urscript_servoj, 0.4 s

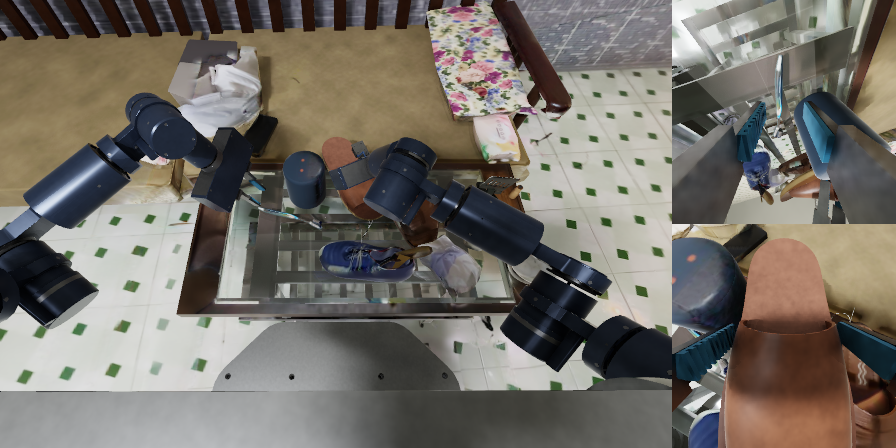R joints 139 -108 31 56 13 -68 -144, 623 -44 130, 53 24 -81, 44 -90 2, 90. L joints -124 -86 137 -78 -38 81 -119, 574 189 97, 9 -35 -93, 95 -24 19, 35. Torso joints 302. Base. Head 0 63. Camera 153 -1 751, 46 0 -89, 0 -100 0
servoj([2.4261, -1.8899, 0.5331, 0.9774, 0.2184, -1.1796, -2.5168]) # right
rq_move(4) # right
servoj([-2.1678, -1.5017, 2.3897, -1.3598, -0.6620, 1.4085, -2.0734]) # left
rq_move(158) # left
set_torso([0.302])
set_base([0.000, 0.000, 0.0000])
set_head([-0.0001, 1.0976])

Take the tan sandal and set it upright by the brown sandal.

servoj([2.3915, -1.9111, 0.4788, 0.8379, 0.1834, -1.0533, -2.5059]) # right
rq_move(20) # right
servoj([-2.2135, -1.5515, 2.3788, -1.2429, -0.6633, 1.4413, -2.0780]) # left
rq_move(160) # left
set_base([0.000, 0.000, -0.0009])
